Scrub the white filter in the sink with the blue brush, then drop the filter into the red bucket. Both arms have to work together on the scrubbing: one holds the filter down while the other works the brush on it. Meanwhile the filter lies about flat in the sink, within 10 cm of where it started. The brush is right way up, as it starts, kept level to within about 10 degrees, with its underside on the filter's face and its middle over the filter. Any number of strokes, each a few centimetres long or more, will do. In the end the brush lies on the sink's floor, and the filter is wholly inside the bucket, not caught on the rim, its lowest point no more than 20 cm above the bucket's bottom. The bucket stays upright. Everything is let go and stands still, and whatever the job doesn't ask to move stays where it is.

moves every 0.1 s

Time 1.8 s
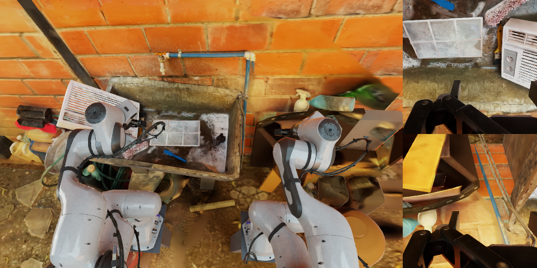C560 R604714375504587548400502506089e582672226 L426717385504589545400501507088e431671236

R486505501499497499460 L500506505500504500473
R472510502498494499460 L501513509499508501473
R459514503497492498460 L501518514499512501477
R464512503497493499469 L502516515499511501487
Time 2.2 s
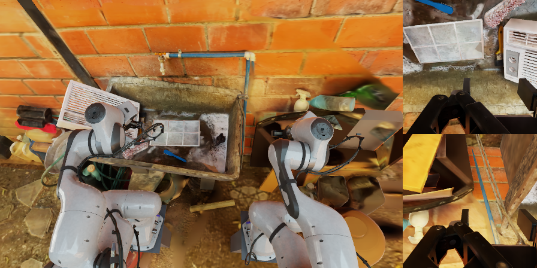C560 R597717376503588547400504499061e584672226 L426720386505590544401500513063e430670237

R462512504497493499479 L504517518499512501500
R461513505497493499488 L504518520500513501500
R455515506496492499500 L503519521500514501500
R464512506497494500500 L502516518500511501500
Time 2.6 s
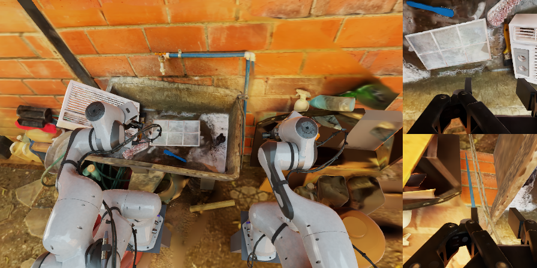C560 R586720376502590544401506491045e587671227 L426725390510590542403499525062e426666242

R463513507497494500500 L502517518499512501500
R461513507497493500500 L502517519499513502500
R455515507496492499500 L502518521500514502500
R463512507497494499500 L501514519500511502500
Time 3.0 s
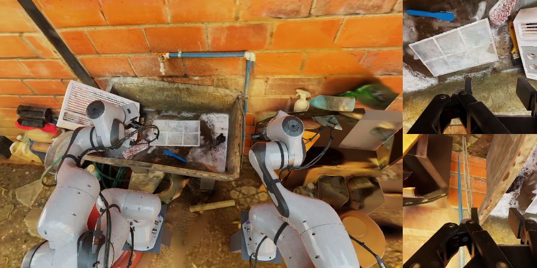C560 R575724376499591541402507482045e590667230 L427731393514591539407499536062e422662248

R462513507496494499500 L501514520500511502500
R460512508496493500500 L501514521499512503500
R454513508496492499500 L500516523499514503500
R462509508497494500500 L500512521499511502500
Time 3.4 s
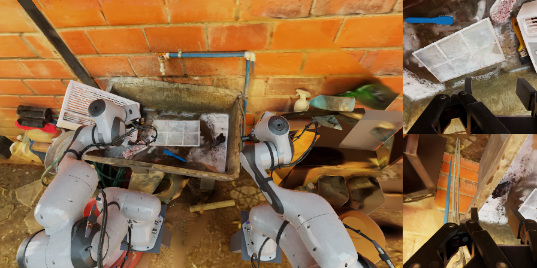C560 R564729377498592538404509474045e591664235 L428736396517591537411498546062e419658254

R460509509496494500500 L499513522500512502500
R458509510496493500500 L499514522500512502500
R452510510495492499500 L499516523500514503500
R460508510496494499500 L500513521499511502500
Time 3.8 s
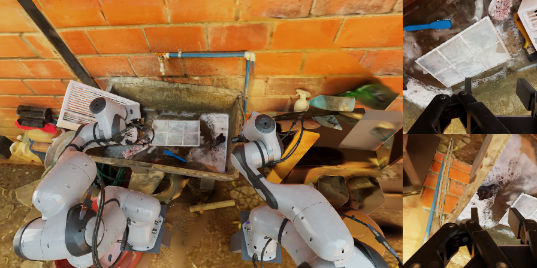C560 R553733377497594535407510466045e592659241 L428741399520592534418498556062e416655261

R458509510496494499500 L500514522499511502500
R456510510496494500500 L500515523499512502500
R451511510495492500500 L500517525500514502500
R459509509496494500500 L500513522500511502500
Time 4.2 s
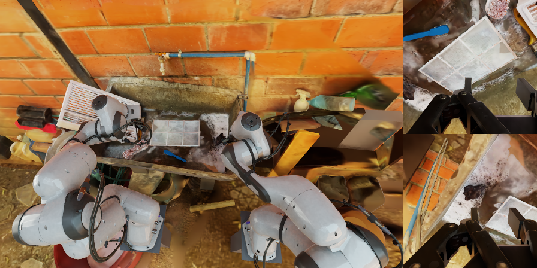C560 R542737378496595532410510458045e591654249 L428746403522593530425497566062e413652270

R457510510495494500500 L501514522500511501500
R455511510495493500500 L502515523499511501500
R450512510495492499500 L502517524499513501500
R458509509496494500500 L501513522500510501500
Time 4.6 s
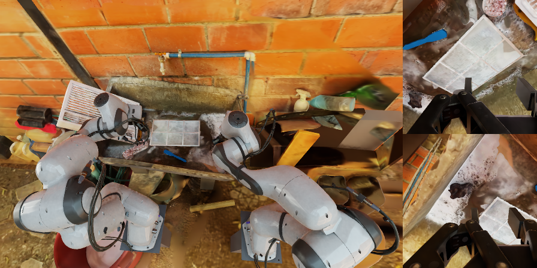C560 R531740379496596528414510450045e588650258 L428751406524593526433497574062e412650278

R456510510496494500500 L501514523500511502500
R454511510495493500500 L501515524500512502500
R450513510495492499500 L501518525499513502500
R458510509496494499500 L500515522500510501500
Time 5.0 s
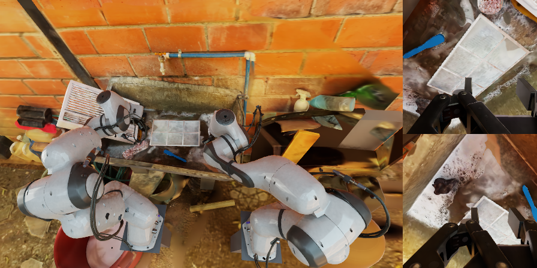C560 R519744379495597524418509443045e585647268 L429756410526594522443497582062e413648287

R457511510496494499500 L499516523500510502500
R456512511496493499500 L499516524500511502500
R451513512496492498500 L499518525500513502500
R459511511497494498500 L499515522500510503500
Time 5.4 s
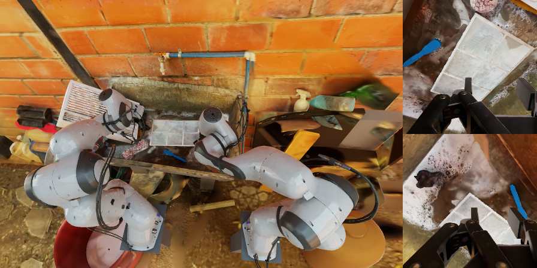C560 R508748380494598520423508437045e581645278 L429761414528594518452497588062e415647296

R458514511497493498500 L499516522499511503500
R457517511496493498500 L499516523499512503500
R453519511496492498500 L499518523499513503500
R461516511497494499500 L499515519498511503500
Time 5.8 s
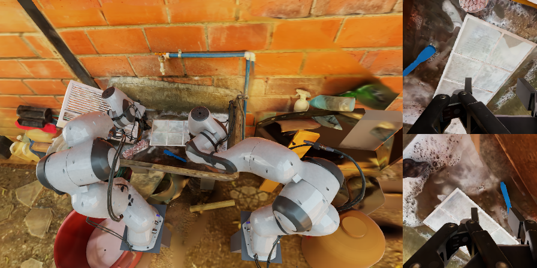C560 R498753381495599516429508430045e576645289 L429766418529594515462497593062e420646306

R461520511496492499500 L499516519498511504500
R461523512496491498500 L499516520498512503500
R457527512495489498500 L499518521498514503500
R464522510496491498500 L498515519498511503500
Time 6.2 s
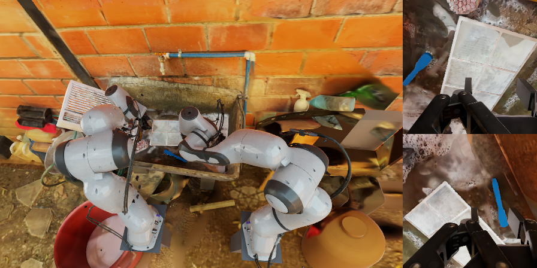C560 R488760382496599512436506424045e571647300 L430771422530595511473497596062e429647315

R464526510495490498500 L497517520498512504500
R465529511495489498500 L498518520498512504500
R465531510495488497500 L499518521498513504500
R470527510495489498500 L499516518498511503500
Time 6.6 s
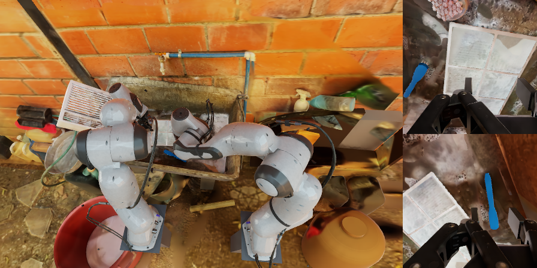C560 R480769383497600507443504418045e566651312 L430776425528596507484498599062e439650324

R472524509495490498500 L499515517498510503500
R476520509496491498500 L498513515498509502500
R479517509497492497500 L498511514498508501500
R482514507497493497500 L499509513499507501500
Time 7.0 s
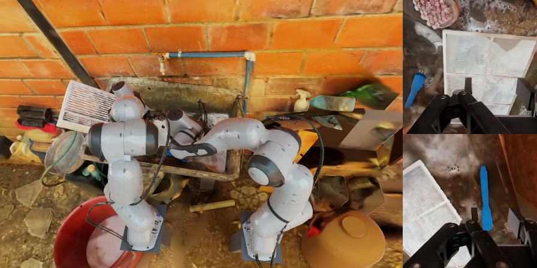C560 R473776384497600504450502413045e562656321 L430780428526597503493499600062e445653331

R485511506497493497500 L499508512499506500500
R487508507498494497500 L501506510499505500500
R490507507498495497500 L501505509499504500500
R491506506498496497500 L501504509499504500500
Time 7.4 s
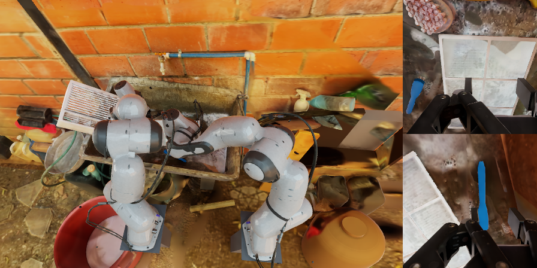C560 R470779384498600501454500411045e560659325 L429782430525597501497500600062e447655334

R491506506498496497500 L501504509499504499500
R492506506499496497500 L501504509500504499500
R493504506499496498500 L501503508500503499500
R496502506500497498500 L501502507
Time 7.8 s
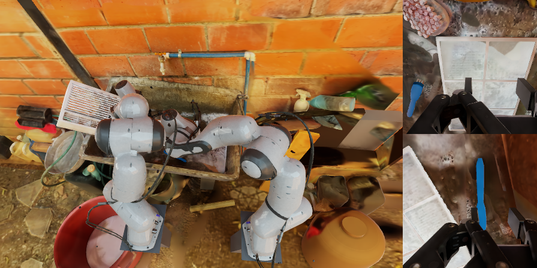C560 R468781384498600500456499410045e559661327 L429783431525597500500500600062e448656336

R498499506500497498500 L502500506
R498498506500498498500 L502499505
R499497506 L502499505
R499498505 L502499505
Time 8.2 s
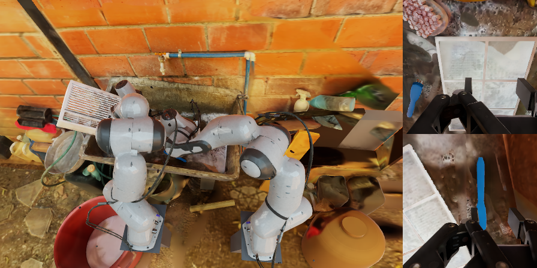C560 R468781384498600500457499410045e558661327 L430783431525597500501500600062e448656336

R499499505 L501499504
R499500503 L500500503
hold
hold
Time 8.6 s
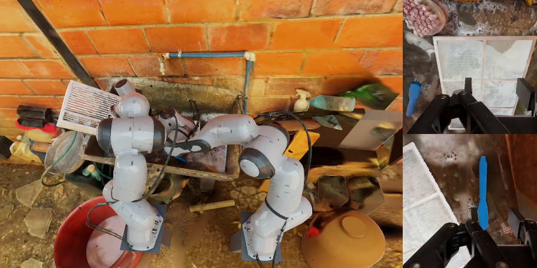C560 R468781385500600500457500409045e558662328 L430783432526597500501500600062e448657337

hold
hold
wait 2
R501513500 L501514499
R502527500500498500500 L503529499
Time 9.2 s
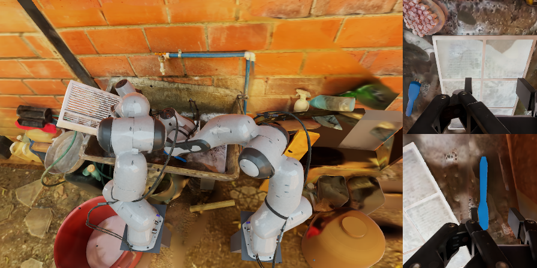C560 R468782386501600500458500409045e557662329 L430784432527596500501500600062e449658338

R501539500 L503543499500499500500
R499536500 L500540500
R497537500 L497541501500499503500
R497534501501499502500 L496538502501499503500
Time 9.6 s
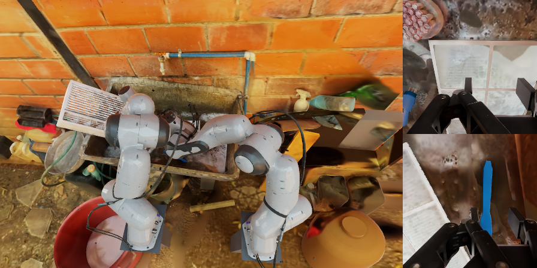C560 R469793386502600499460500408045e555666333 L432796431528596498501502600062e451662344

R496531501 L497534504502499503500
R496525500501500503500 L496527505502499503500
R495521500501501503500 L496523505502499503500
R495517501502502503500 L495518505502499503500
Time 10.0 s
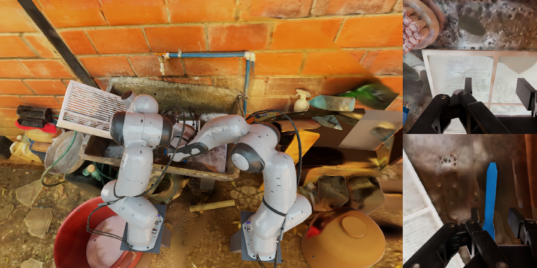C560 R470801386502600499462500408045e553670335 L432805431528596498500502600062e453666349

R495515501502502503500 L495516505502500502500
R495513501502502503500 L495513505502500502500
R495511500501503503500 L495512505502500502500
R495510500501503502500 L495511505502500503500
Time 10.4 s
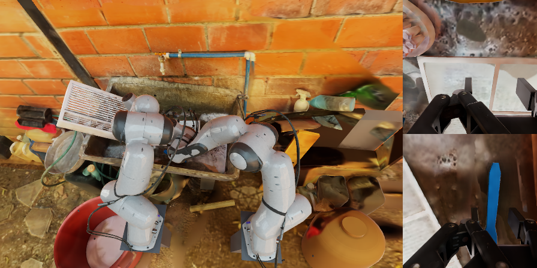C560 R470804386502600499462500407045e552671337 L432809431528596498500502600062e453669351

R495510500501503502500 L496511505502500503500
R494510501502503503500 L496511504502499503500
R493508501502503503500 L496508504502499503500
R494505501502503503500 L495506504502500503500
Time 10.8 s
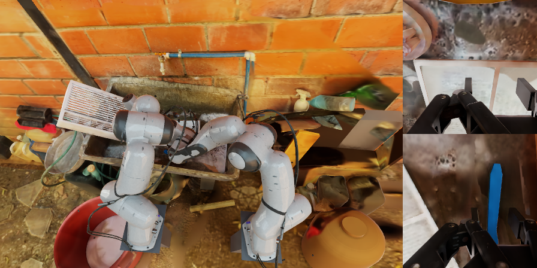C560 R470807385502600499462500407045e551672337 L432810431528596498500502600062e453670352

R494503501501503503500 L495506503502500503500
R494501501501503503500 L495506503502500503500
R494501501501503503500 L495506503502500503500
R494501501501503503500 L495506503502499503500
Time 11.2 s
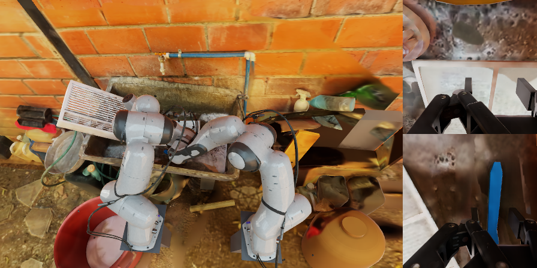C560 R469807386501600499461500408045e551673338 L432810432528596499500501600062e453670352

R496501500501502502500 L496506502501499503500
R498501499 L496506501
L496506500
L496505500
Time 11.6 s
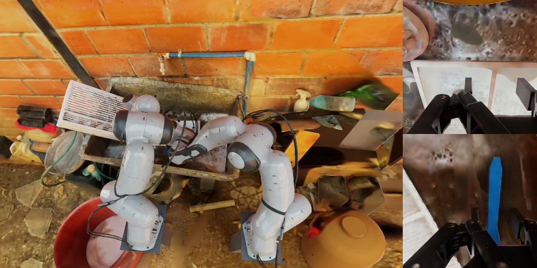C560 R468807386500600500460500408045e551673338 L432810432528596499500501600062e453670352

L496505500
L496505500
L496505500
L496505500
L496505500
L496505500
L496505500
L496505500
L496505500
L496505500
L496505500
L496505500
L496505500
L496505500
L496505500
L496505500
L496505500
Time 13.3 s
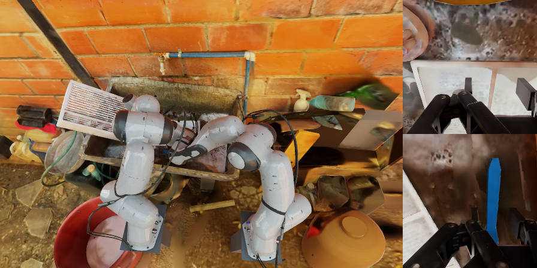C560 R468807386500600500460500408045e551673338 L432810432528596499500501600062e453670352

L496505500
L496505500
L496505500
R500502501500500500460 L496505500
R500503501500500500460 L496505500
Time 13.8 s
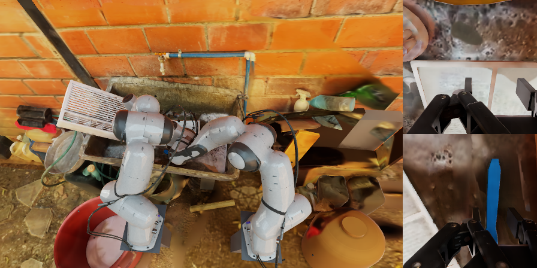C560 R468807385500600500460500408036e551673337 L432810432528596499500501600062e453670352

R500503501500500500460 L496505500
R500503501500500500469 L496505500
R500502501500500500479 L496505500
R500502501500500500484 L496505500
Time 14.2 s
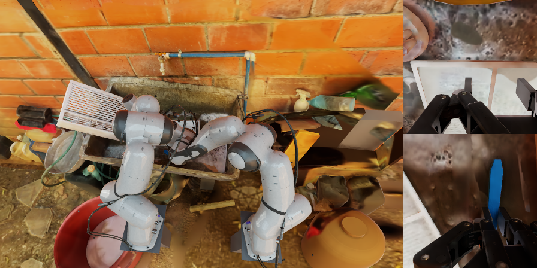C560 R468807385500600500460500408017e551672337 L432810432528596499500501600062e453670352

R499488506500500500484 L496505500
R499473512500500500484 L496505500
R499468525500496500490 L496505500
R498468536499492500490 L496505500
R498475534498491499490 L496505500
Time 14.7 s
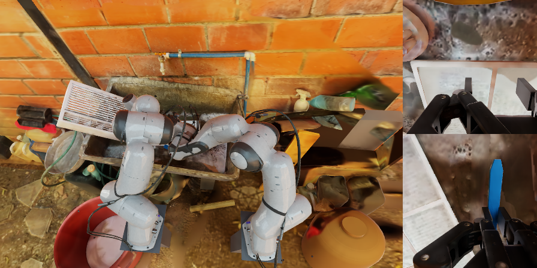C560 R469800393500600503463503407017e553671337 L432810432528596499500501600062e453670352

R496486537497488499490 L496505500
R494495539496486499490 L496505500
R491501541495485500490 L496505500
R490505545495485500490 L496505500
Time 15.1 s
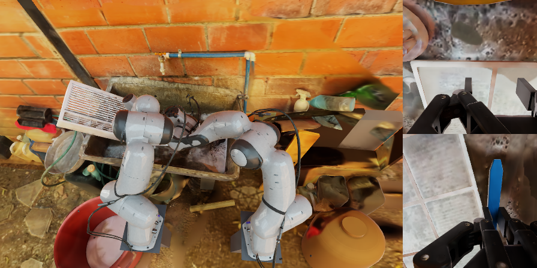C560 R470796405500600504474504404017e554674340 L432810432528596499500501600062e453670352

R489507548495484500490 L496505500
R489507548496484500490 L496505500
R489512544496487500490 L496505500
R489516537496489500490 L496505500
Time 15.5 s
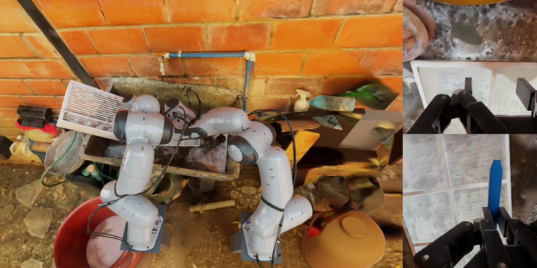C560 R469797417500600503486503401017e553681346 L432810432528596499500501600062e453670352

R490518530496492500490 L496505500
R491517523497493500490 L496505500
R492516517497495499490 L496505500
R494515513497496499490 L496505500
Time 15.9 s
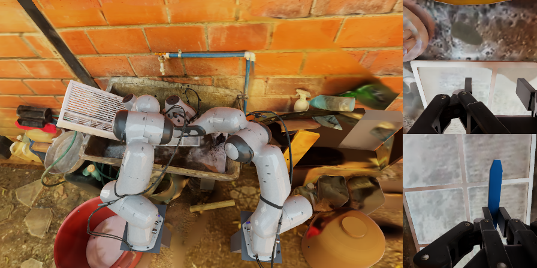C560 R468802423499600502491502400017e551688350 L432810432528596499500501600062e453670352

R494513510498497499490 L496505500
R494512509498497499490 L496505500
R494512508498497499490 L496505500
R494512508498497499490 L496505500
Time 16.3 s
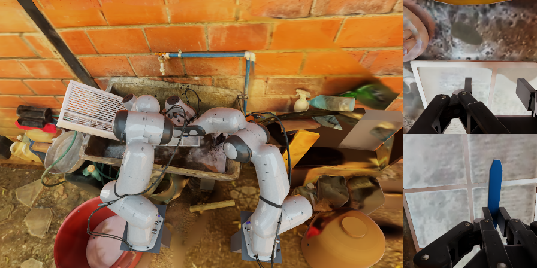C560 R468805425499600501491501400017e551691351 L432810432528596499500501600062e453670352

R495511508498498499490 L496505500
R495509507498498499490 L496505500
R496506505498497499490 L496505500
R496504504499497499490 L496505500
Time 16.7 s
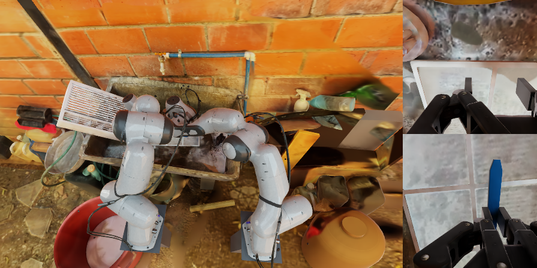C560 R468806426499600501491501400017e550692352 L432810432528596499500501600062e453670352

R496503504499497499490 L496505500
R496503503499497499490 L496505500
R496503503499498499490 L496505500
R496503503 L496505500
